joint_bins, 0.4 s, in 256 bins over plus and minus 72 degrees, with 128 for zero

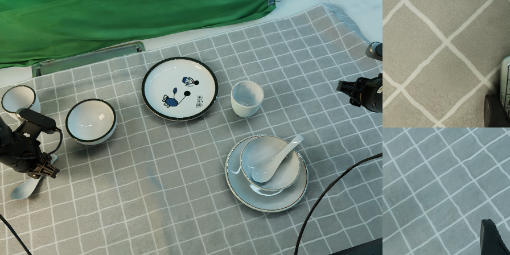R joints -23 82 -46 -1 17 8, 333 -428 134, 57 -22 -79, -49 -86 -11, 27. L joints -2 115 -75 -8 47 45, 401 258 13, 11 -12 -99, -67 -74 1, 20. Camera 11 26 766, 47 -13 -88, -26 -97 0

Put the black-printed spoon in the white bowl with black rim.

128 128 128 128 128 128 68 128 128 129 128 128 128 0
